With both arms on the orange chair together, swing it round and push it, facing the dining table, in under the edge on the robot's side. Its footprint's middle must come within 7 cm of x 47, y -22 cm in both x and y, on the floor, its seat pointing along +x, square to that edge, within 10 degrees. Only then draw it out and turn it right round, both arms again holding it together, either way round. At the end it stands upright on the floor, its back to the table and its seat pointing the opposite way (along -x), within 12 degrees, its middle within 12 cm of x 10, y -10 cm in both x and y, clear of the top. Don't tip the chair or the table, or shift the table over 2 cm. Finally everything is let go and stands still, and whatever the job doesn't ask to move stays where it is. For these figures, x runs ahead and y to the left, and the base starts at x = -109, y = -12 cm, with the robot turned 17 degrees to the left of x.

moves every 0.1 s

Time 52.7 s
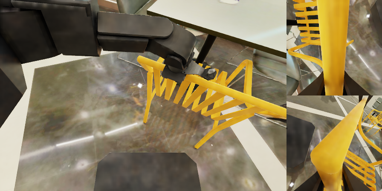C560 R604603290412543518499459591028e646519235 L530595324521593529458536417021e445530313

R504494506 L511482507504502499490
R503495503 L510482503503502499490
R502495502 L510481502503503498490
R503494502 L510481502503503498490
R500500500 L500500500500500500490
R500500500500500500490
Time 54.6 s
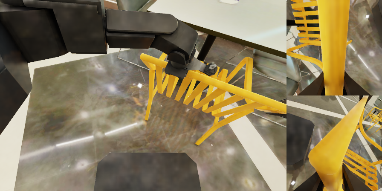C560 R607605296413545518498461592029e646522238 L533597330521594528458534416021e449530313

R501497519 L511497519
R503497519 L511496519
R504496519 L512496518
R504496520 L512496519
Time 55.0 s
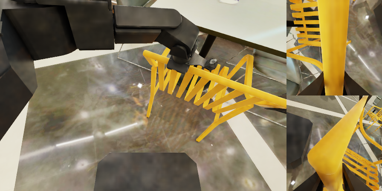C560 R610606302413545518499461592030e645526241 L536598335522594527457534416021e453529314

R504497521 L512496520
R504497521 L512496519
R503498521 L513497518
R502499520 L514499517
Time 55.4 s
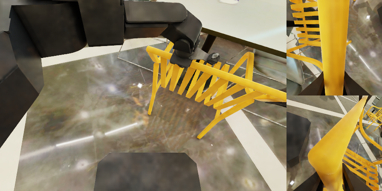C560 R613606308413545519500461592030e644529244 L539598342522594527457534417021e458528314

R503500520 L514499516e519501499
R499500514 L510499510e513502499
R499500512 L510499507
R500501511 L510500505
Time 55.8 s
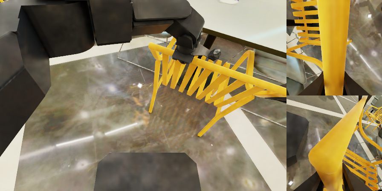C560 R615606312412544519500460592029e643530247 L541598346521594529457535417021e461528314

R499501512 L511500508
R499502509 L507500505
R498502507 L507500503
R499502508 L507501504
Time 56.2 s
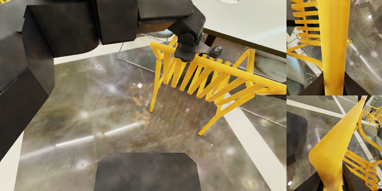C560 R617605315412544520500459591029e642532250 L543598349522593528457535417021e464527313

R498502509 L506501506
R497502509 L505500506
R497502508 L504501505
R496502506 L503500503
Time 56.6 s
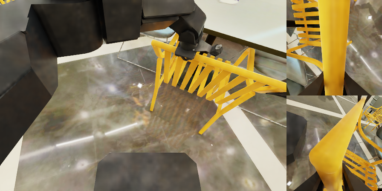C560 R618605317412543520501459591029e642533251 L544598351522593528458535417021e466527313

R495502504 L502500501
R494502502 L501501501
R494502502
R494502502
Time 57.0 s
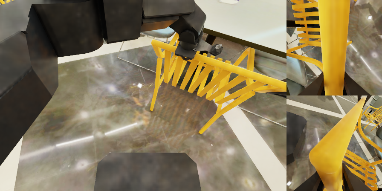C560 R618605317412543520501459591029e641533252 L544598351523593528458535417021e467527313

R495502502
R495502502
R495502501
R495501501
R495502501
R496502501
R496502501
R494502497 L499500496
R492500493 L498499491
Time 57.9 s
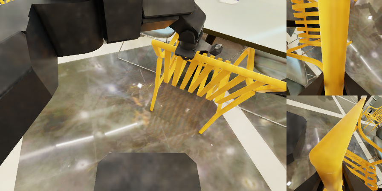C560 R618605318412544520501458591029e642533251 L544598351522593529458536417021e466527313

R490499484 L495498482
R488497476 L492499474
R484498465 L490500466499503499490
R483498460 L488500462499504499490
